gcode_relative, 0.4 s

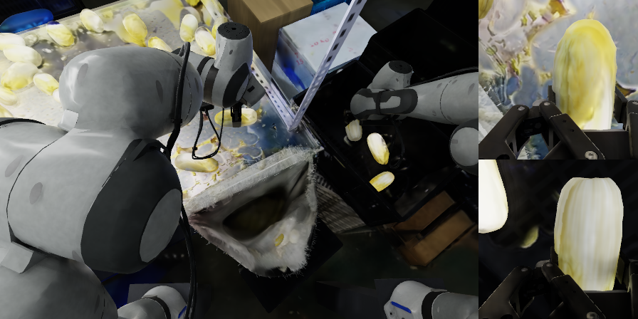R 677 -365 -98, 0 0 -100, 4 100 0, 56. L 583 142 115, 0 0 -100, 100 3 0, 55. Camera 132 140 830, 38 -1 -92, -2 -100 0

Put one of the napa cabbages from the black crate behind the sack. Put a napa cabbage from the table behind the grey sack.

T1 G91 G1 X-28.7 Y20.1 Z41.3 A-0.1 B0.0 C2.0 S15.2
T2 G91 G1 X-17.1 Y5.2 Z0.9 A-0.2 B0.4 C-16.5 S15.2
